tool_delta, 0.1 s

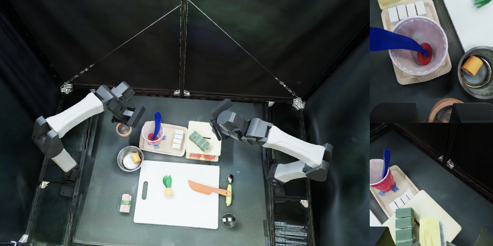R 157 1092 417, -45 72 53, 77 1 64, 33. L -232 1188 481, 37 92 -17, -43 1 -90, 8. Camera 1324, 2 93 38, 100 -2 0

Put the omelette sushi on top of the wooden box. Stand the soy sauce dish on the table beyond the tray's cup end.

R497505529506498492485 L478491519496504512492
